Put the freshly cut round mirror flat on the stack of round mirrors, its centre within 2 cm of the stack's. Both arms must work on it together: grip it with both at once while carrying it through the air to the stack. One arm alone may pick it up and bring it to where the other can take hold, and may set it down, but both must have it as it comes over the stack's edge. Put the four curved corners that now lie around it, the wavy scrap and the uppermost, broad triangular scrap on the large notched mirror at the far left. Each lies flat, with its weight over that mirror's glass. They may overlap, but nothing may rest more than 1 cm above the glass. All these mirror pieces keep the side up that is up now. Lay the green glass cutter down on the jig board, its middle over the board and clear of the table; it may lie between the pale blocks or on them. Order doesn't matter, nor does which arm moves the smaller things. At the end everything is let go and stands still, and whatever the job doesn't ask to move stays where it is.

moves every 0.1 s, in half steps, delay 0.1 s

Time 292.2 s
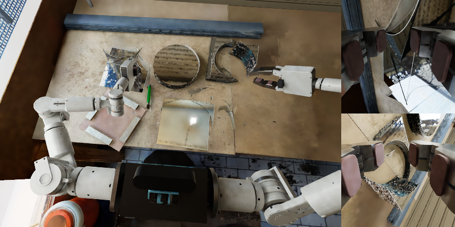C573 R625726375440564548452423543051e666627249 L443766419505561579493579439050e358698313

L498496482487500501500e507498503
L497498476484500500500e508500505
L503498475483500499500
L500498481487500501500
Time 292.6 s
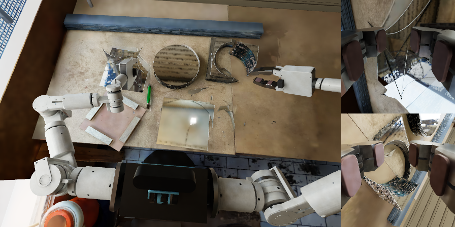C573 R625726375440564548452423543051e666627249 L443765414505570571493572431051e359696314

L498494482488500500500
L499498475484500500500e510494505
L500496477484500500500e517496508
L505498481488500500500
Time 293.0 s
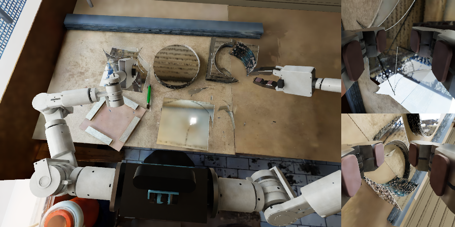C573 R625726375440564548452423543051e666627249 L442765409504577563492563423051e361692316

L499500479487500501500
L499500475484500500500
L500496477484500500500
L501498483487500501500
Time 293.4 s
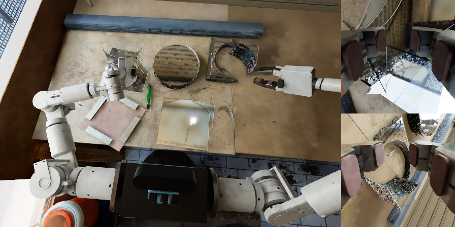C573 R625726375440564548452423543051e666627249 L442766403504584554491554416051e363689317

L500454488e512482504
L500412488e509468504
L504400488
L502400487
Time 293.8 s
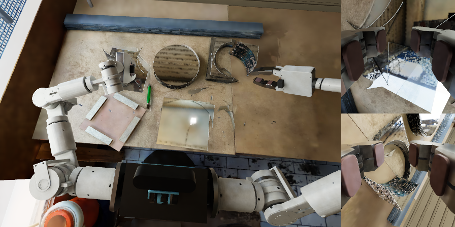C573 R625726375440564548452423543051e666627249 L442754400503587550491550414051e366683318

L501442495
L501484502
hold
hold
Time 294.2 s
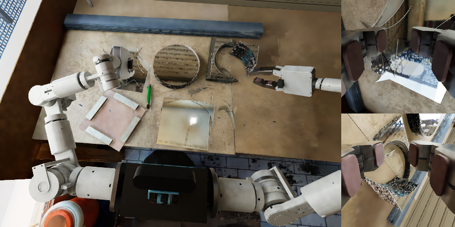C573 R625726375440564548452423543051e666627249 L442743399504586551491551414051e367676318

hold
L505498504502500499500e500500500
L517492516505500497500e500494500
L533484527511502495500e502488499
L547476539515504493500e504482500
L561470547517504490500e507478500
L575464550520506487500e509472499
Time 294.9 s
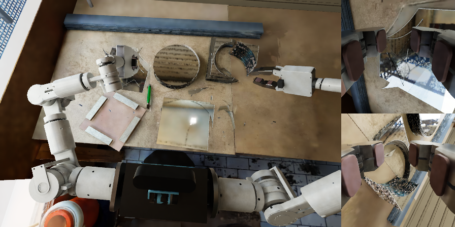C573 R625726375440564548452423543051e666627249 L451739406509581558493558419051e368674318

L589460549523510488500e511468498
L598458545522512486500e512466497
L609458536521516485500e514462496
L615460523519518486500e513460494
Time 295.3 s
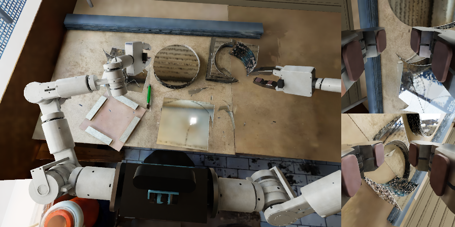C573 R625726375440564548452423543051e666627249 L472731417523569569494572431051e370667317

L617468508518522487500e515460493
L619476491515526486500e512460493
L614490472509528488500e511460491
L607502456505530490500e514460492
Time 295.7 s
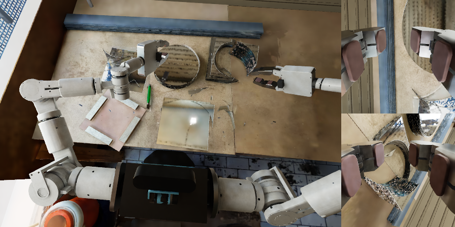C573 R625726375440564548452423543051e666627249 L499724417543556571492580441051e373659316

L596514442502530492500e513460490
L583530428497528495500e514462489
L568540419493528497500e514464489
L550546413489528497500e509466488
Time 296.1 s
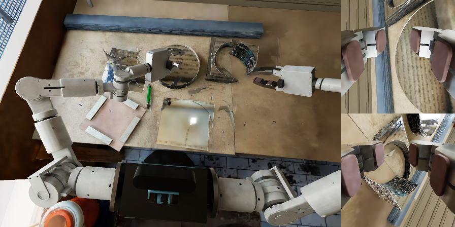C573 R625726375440564548452423543051e666627249 L520728402562553558484581443051e376651314

L534550414487524498500e507470489
L522550416487520501500e508474490
L510550421488520503500e508476490
L504542430488516503500e506480491
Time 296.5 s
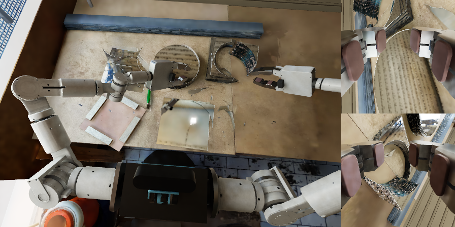C573 R625726375440564548452423543051e666627249 L528739383572557540475575439051e378645311

L494536445490512504500e505484492
L495524461492508502500e501490495
L497514476494504501500e504492495
L497504495e499498498
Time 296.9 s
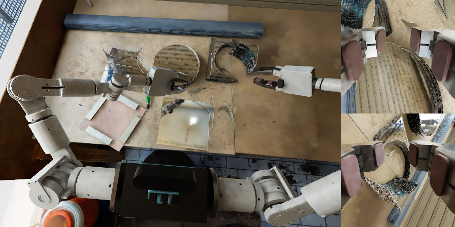C573 R625726375440564548452423543051e666627249 L528746371574561530468570436051e379642310

hold
hold
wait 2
L510492496502502499500e503500501
L536474483503510498500e514496501
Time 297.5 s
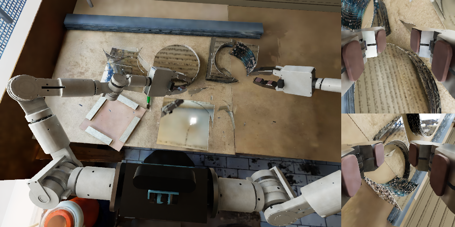C573 R625726375440564548452423543051e666627249 L528746371574561529467570436051e380641310

L568452461507520496500e531488500
L590438440512530497500e544486499
L606432412512536497500e556484499
L604440390514544503500e565482495
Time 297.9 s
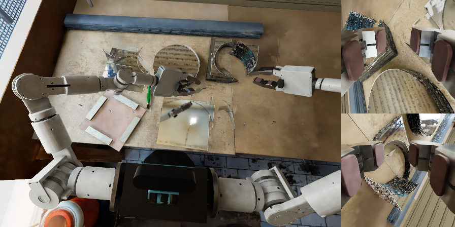C573 R625726375440564548452423543051e666627249 L543735360579558519459574447051e387639310

L594456370512546509500e577480492
L576476367516546514500e582480488
L551498365515546521500e585484486
L525518379515542528500e587488482
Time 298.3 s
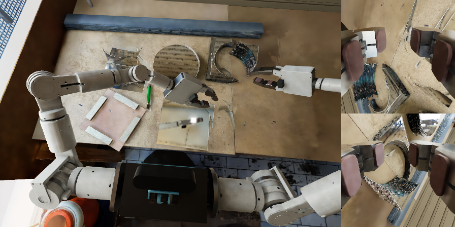C573 R625726375440564548452423543051e666627249 L561728332577564497438574472051e402635308

L502532403517534532500e585490478
L485538429518528533500e581494476
L474538453517522536500e579498475
L467534476516514535500e571500475
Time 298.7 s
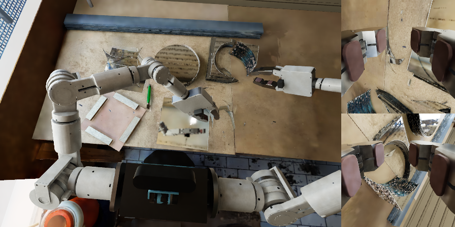C573 R625726375440564548452423543051e666627249 L560735313556582489418557498051e419633303

L466526490515508528500e558500476
L471516502514504522500e544500480
L477510505510502517500e533502485
L488506503506500510500e518502491
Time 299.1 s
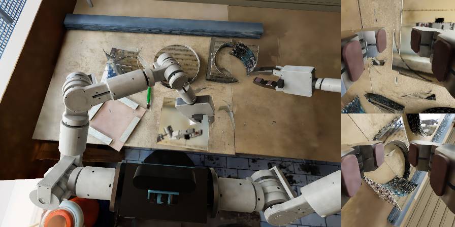C573 R625726375440564548452423543051e666627249 L552740311538592495408538508051e431633299

Le505500497
hold
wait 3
L505506509500500496500
L510512517500500493500
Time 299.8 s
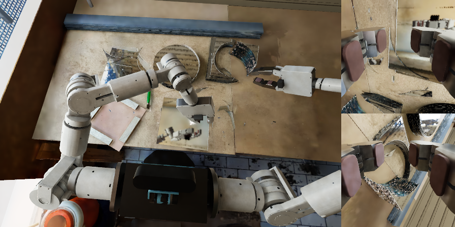C573 R625726375440564548452423543051e666627249 L552741311536593497407536509051e433634298

L511514519499500491500
L511514519499500491500
L511514519499500491500
L511514519499500491500
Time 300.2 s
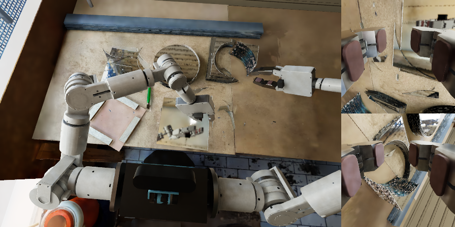C573 R625726375440564548452423543051e666627249 L555743315542591497410542509051e430636302

L511516519498500492500
L507512512
L506512513500500496500
L511512519500500493500
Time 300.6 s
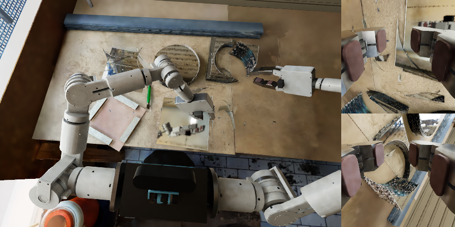C573 R625726375440564548452423543051e666627249 L557746318546588496412547509051e427640306

L513514520499500491500
L511516519499500491500
L510516520499500491500
L511516519499500491500
